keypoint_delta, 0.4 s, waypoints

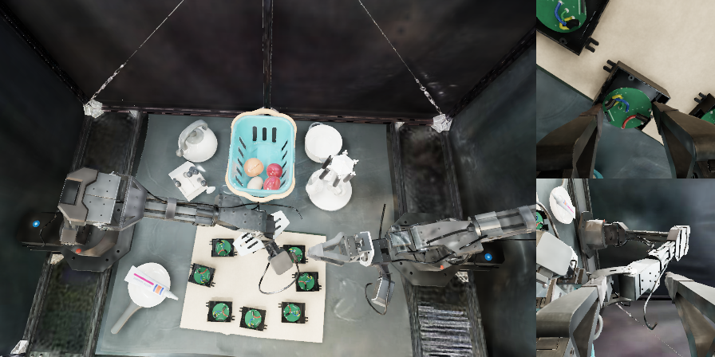R 98 673 83, -98 11 -14, -12 -99 3, 54. L -8 909 155, 3 100 -1, -83 3 -56, 43. Camera 959, 1 94 34, 100 -1 0

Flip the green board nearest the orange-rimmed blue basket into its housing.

R500500500499496500501504500 L499512500502500505483503493
